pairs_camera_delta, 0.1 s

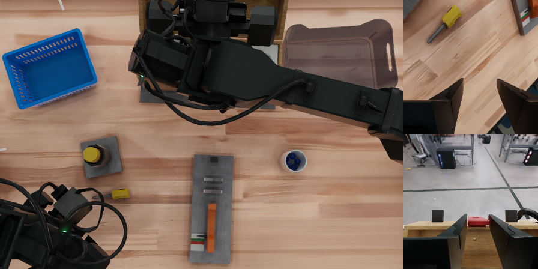R 18 -221 681, 6 -85 53, 100 6 -2, 26. L -198 187 759, 37 30 88, 73 50 -47, 43. Camera 858, 0 -11 -99

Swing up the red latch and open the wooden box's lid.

R: position x=+0 y=-4 z=+0 rotation rx=+0.4 ry=-0.3 rz=+0.2 grip=-4 | L: position x=+0 y=+0 z=+0 rotation rx=+0.1 ry=+0.0 rz=+0.0 grip=+1
